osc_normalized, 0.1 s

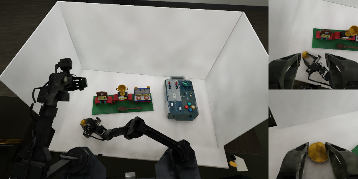R 278 327 34, 55 80 -25, 82 -57 0, 37. L 297 262 434, 45 5 -89, 9 -100 -1, 50. Camera -167 -8 1059, 57 -4 -82, -6 -100 1

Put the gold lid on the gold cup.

[-0.001, -0.002, -0.002, 0.000, 0.000, 0.000, -0.14, 0.000, 0.000, 0.000, 0.000, 0.000, 0.000, -0.52]
